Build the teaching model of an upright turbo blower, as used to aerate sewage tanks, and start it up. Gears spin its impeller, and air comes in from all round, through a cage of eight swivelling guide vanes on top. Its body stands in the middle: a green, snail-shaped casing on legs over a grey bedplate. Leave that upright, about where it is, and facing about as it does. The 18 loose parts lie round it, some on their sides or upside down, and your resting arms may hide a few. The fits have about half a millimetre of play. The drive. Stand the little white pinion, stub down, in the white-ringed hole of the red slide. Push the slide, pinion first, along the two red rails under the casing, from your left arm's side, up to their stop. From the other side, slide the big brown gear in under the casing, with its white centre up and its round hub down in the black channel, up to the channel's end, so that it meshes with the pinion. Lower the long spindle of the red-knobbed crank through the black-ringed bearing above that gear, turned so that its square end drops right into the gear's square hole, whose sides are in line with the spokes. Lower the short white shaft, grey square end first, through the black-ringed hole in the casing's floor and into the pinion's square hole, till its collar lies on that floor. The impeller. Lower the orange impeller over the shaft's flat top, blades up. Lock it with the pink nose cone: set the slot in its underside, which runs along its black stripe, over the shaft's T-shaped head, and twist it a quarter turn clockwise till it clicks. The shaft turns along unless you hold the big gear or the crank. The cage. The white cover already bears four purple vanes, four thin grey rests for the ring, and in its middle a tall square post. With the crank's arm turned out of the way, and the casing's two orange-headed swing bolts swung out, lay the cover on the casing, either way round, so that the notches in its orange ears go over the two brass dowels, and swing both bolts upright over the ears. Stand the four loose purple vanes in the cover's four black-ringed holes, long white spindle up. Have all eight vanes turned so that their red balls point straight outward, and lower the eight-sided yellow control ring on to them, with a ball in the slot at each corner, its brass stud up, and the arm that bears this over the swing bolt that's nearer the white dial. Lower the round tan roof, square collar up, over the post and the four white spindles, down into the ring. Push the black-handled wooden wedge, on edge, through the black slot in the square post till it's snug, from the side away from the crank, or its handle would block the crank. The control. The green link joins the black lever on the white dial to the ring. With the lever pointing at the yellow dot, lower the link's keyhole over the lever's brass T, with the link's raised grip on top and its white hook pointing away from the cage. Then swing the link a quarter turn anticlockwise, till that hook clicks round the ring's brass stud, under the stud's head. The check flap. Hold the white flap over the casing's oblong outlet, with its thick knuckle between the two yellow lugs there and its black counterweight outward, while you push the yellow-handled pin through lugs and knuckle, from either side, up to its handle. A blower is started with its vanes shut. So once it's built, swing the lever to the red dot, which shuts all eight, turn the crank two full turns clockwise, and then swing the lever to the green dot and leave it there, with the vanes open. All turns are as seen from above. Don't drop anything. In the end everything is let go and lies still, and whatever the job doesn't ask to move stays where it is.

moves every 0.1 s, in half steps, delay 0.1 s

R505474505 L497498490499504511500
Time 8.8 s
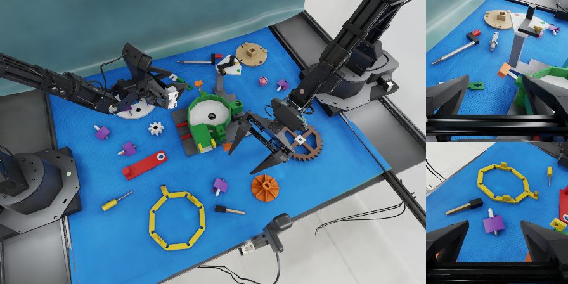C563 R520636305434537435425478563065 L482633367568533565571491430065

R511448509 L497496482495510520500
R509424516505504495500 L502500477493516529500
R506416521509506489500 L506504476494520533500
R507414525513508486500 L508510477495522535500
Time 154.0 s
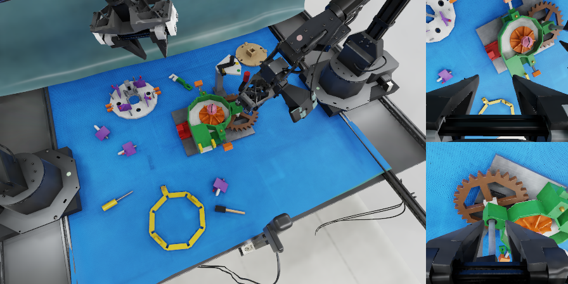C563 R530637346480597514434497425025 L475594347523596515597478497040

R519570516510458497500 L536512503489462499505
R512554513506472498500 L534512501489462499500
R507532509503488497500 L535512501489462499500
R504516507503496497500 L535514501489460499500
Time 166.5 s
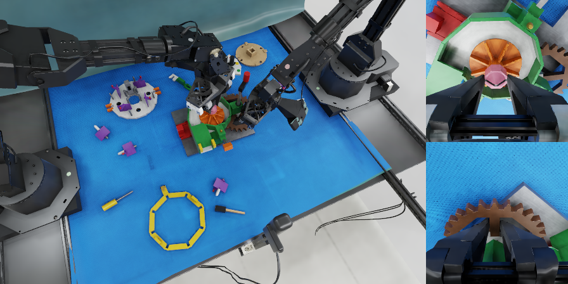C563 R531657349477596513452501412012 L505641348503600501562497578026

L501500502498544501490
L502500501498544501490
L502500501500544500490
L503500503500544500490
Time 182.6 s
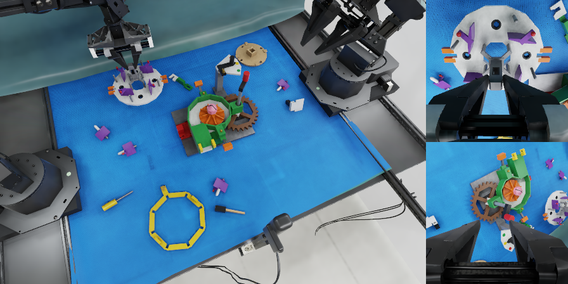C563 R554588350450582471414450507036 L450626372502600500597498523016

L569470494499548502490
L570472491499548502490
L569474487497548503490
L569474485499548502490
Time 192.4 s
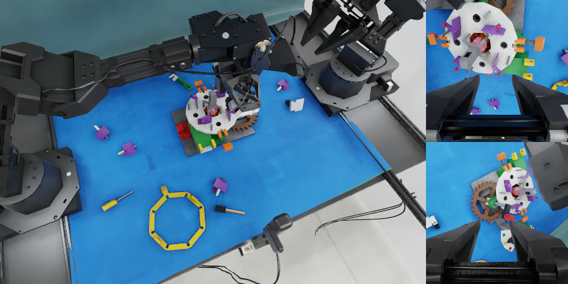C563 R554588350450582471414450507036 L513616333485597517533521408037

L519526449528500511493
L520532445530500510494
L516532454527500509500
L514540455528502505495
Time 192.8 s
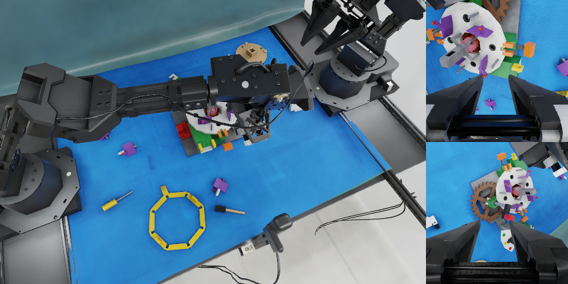C563 R554588350450582471414450507036 L517621323479592533532538413030

L510550462530500502495
L507556467528502505500
L502540479518502505500
L495538495511502503500
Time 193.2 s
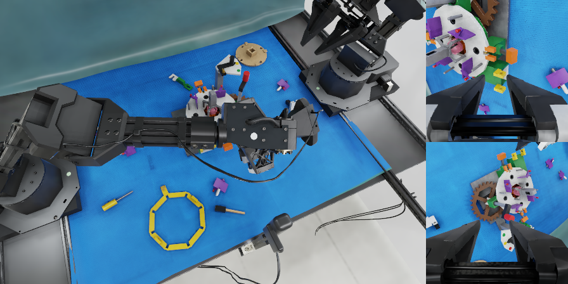C563 R554588350450582471414450507036 L520628315479586546530551419025

L489540505509500502500
L487538512509498502500
L488528509507498502500
L489522507
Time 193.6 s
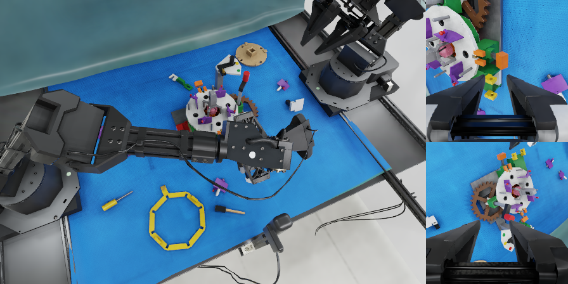C563 R554588350450582471414450507036 L519635314479584550529554421025

L491520507
L491520505504500501500
L491520505
L489518505
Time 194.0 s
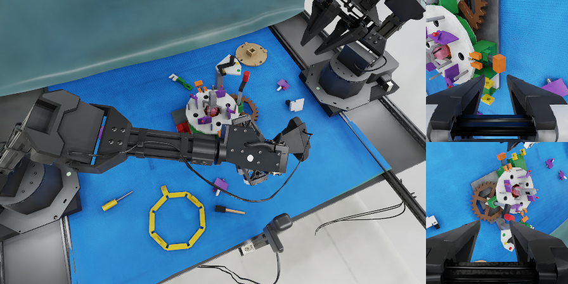C563 R554588350450582471414450507036 L519638315479584551529555422025

L491514505504500501500
L493510506
L493504504
L493500506
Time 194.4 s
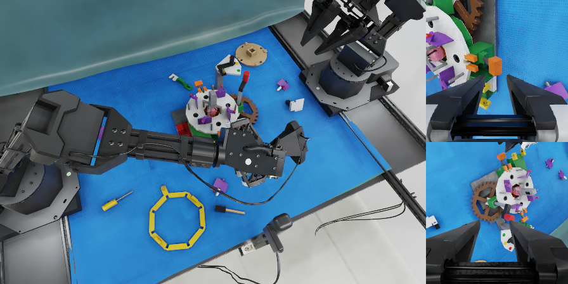C563 R554588350450582471414450507036 L518640315479583551529555422025

L493500504
L493498504
L493498504
L497498503
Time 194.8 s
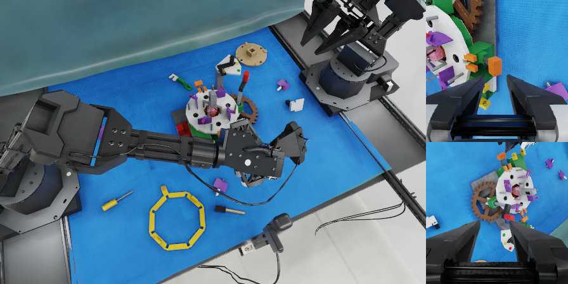C563 R554588350450582471414450507036 L518641315479583552529556422025

L499496502
L499496502
L500496500
L500494500
L500494500
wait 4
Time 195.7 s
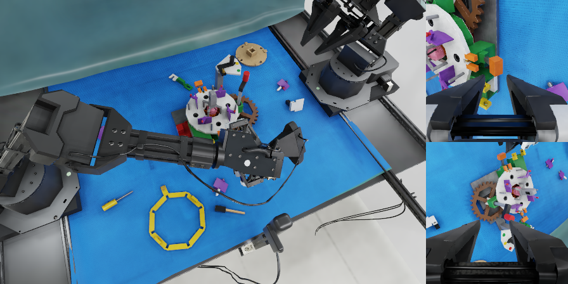C563 R554588350450582471414450507036 L517641315478582552529557423025

hold
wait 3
L495518512502500501500
L490536524
L490544530
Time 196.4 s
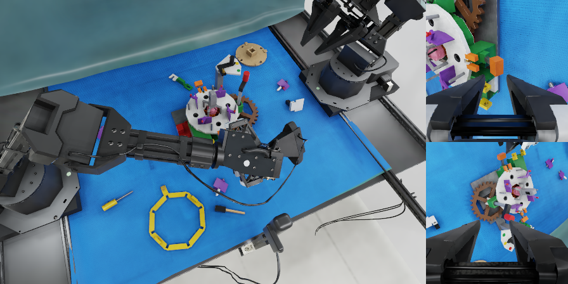C563 R554588350450582471414450507036 L517642316479582553528557423025

L489544534
L491530529
L493520519
L494514510
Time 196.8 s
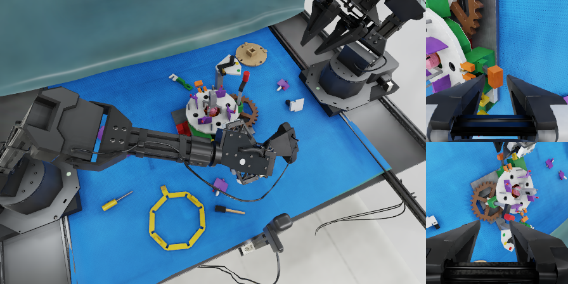C563 R554588350450582471414450507036 L516647319479582554528557423025

L496512507
L495502512496498499500
L494492516491498498500
L492482517484498496500
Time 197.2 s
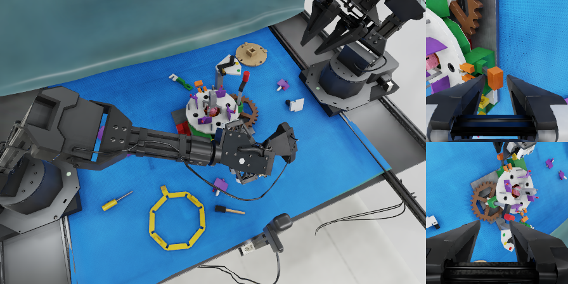C563 R554588350450582471414450507036 L516647319479582553529557423025

L493474521482498495500
L492476523479498493500
L489478528479498491500
L488484532476496490500
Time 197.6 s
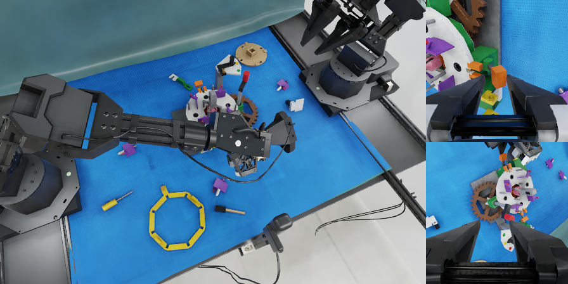C563 R554588350450582471414450507036 L515644321482588544530547417025

L490488532477498492500
L491492529477498492500
L491498521486498495500
L493498519488498495500
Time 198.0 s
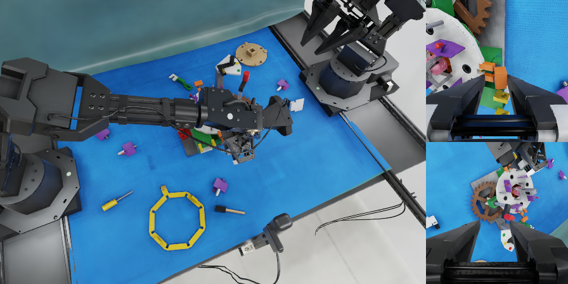C563 R554588350450582471414450507036 L514642324486594532533535412025

L493500521488498495500
L492500523486498495500
L492500523489498497500
L493500521493498498500
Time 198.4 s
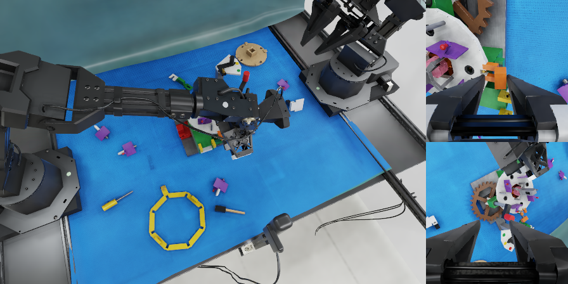C563 R554588350450582471414450507036 L513642326489596526534529410025

L496502516
L497500513
L497502511
L497502511
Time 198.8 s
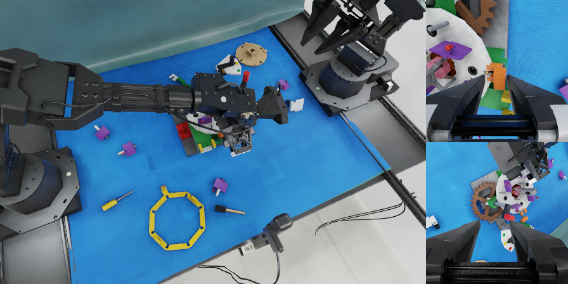C563 R554588350450582471414450507036 L513641327489596525534527410025

L498500509
L498500507
L499500504
hold
